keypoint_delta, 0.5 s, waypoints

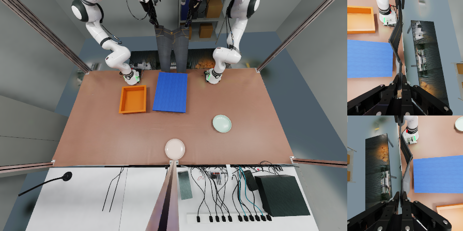R -143 481 955, 31 94 14, -8 17 -98, 12. L 92 472 938, -28 93 23, 10 -21 97, 12. Camera 1051, -2 94 34, 100 2 0

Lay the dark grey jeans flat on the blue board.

R476595312503496503505495527 L493602309497498499500495522
